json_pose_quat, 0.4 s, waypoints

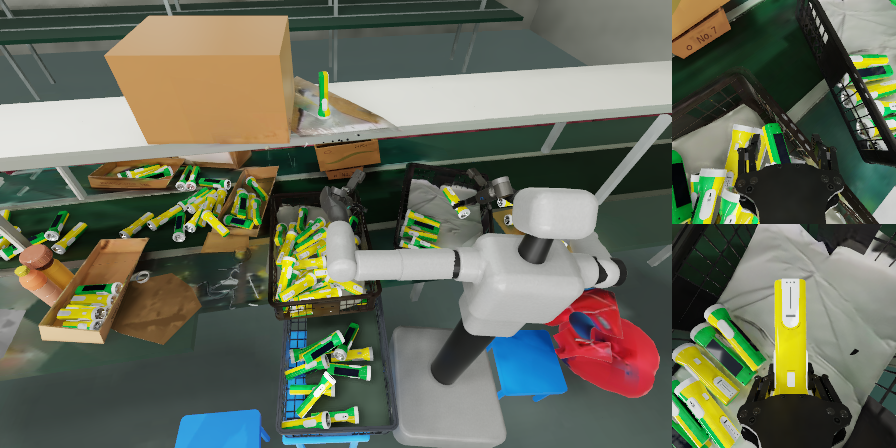R 533 -4 129, 43 34 -84, 40 -90 -16, 37. L 429 470 203, 61 -33 -72, -49 -87 -1, 69. Camera -573 515 1195, 67 3 -74, 5 -100 1
{"right": {"position": [0.533, -0.004, 0.129], "rotation": [0.133, -0.941, -0.177, -0.254], "gripper": 0.037}, "left": {"position": [0.429, 0.470, 0.203], "rotation": [0.088, 0.897, -0.236, 0.362], "gripper": 0.069}}

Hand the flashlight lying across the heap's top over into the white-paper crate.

{"right": {"position": [0.554, -0.043, 0.082], "rotation": [0.029, -0.953, -0.204, -0.222], "gripper": 0.000}, "left": {"position": [0.424, 0.569, 0.163], "rotation": [0.008, 0.925, -0.274, 0.264], "gripper": 0.070}}
